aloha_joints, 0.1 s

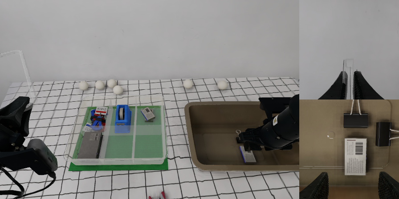R joints 10 83 -43 -4 40 12, 271 -262 84, 21 0 -98, 0 -100 0, 47. L joints 5 40 -9 20 -29 70, 267 283 270, 100 -6 0, 0 0 -100, 6. Camera 13 18 546, 69 2 -73, 0 -100 -3
[0.082, 0.698, -0.151, 0.340, -0.499, 1.230, 0.06, 0.166, 1.454, -0.745, -0.068, 0.706, 0.202, 0.47]

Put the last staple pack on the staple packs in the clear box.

[0.082, 0.698, -0.151, 0.340, -0.499, 1.230, 0.00, 0.160, 1.471, -0.734, -0.076, 0.688, 0.220, 0.48]
